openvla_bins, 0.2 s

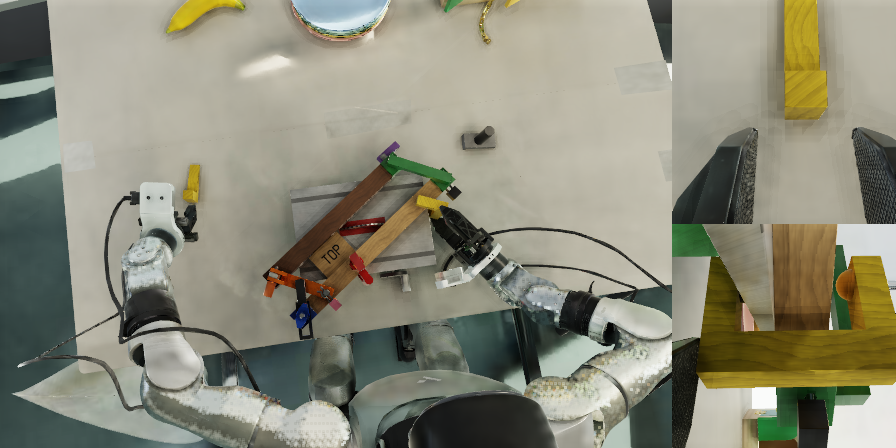R 177 -16 770, -71 -69 11, 0 -16 -99, 69. L -267 -29 793, 2 -52 86, 100 2 -1, 33. Camera 833, 0 -16 -99

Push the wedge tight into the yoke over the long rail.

128 128 128 128 128 128 87 128 128 128 128 128 128 108
